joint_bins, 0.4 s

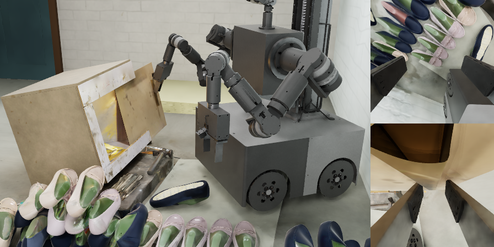R joints 114 -48 82 117 36 -117 -123, 306 -607 268, 27 -19 -94, -62 -79 -2, 32. L joints -135 -78 114 -103 -36 137 -39, 419 408 324, 1 2 -100, 1 -100 -2, 86. Camera 960 1612 909, -33 -88 -34, -94 35 0

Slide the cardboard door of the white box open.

112 133 147 129 130 134 116 94 128 128 128 128 128 128 128 255
